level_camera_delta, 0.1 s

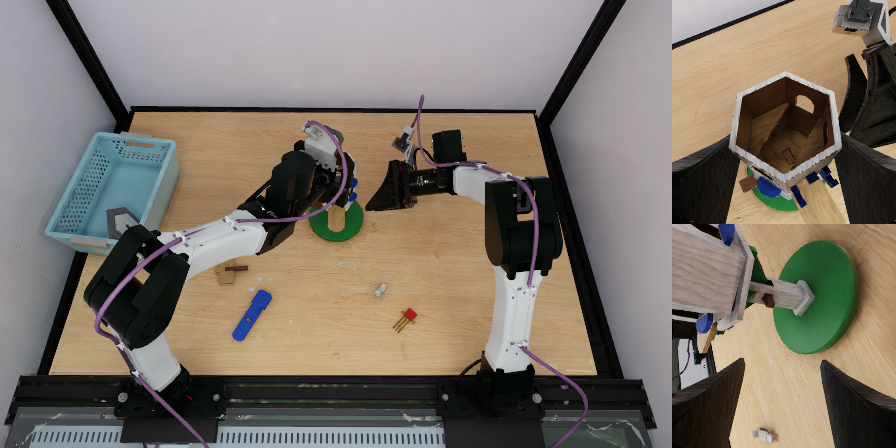R 96 885 560, -92 37 10, 37 80 46, 61. L 6 775 570, 49 28 83, 86 -3 -50, 70. Camera 963, 1 87 50, 100 -1 0

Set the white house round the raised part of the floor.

R500500500500500500499 L500499499500500500459
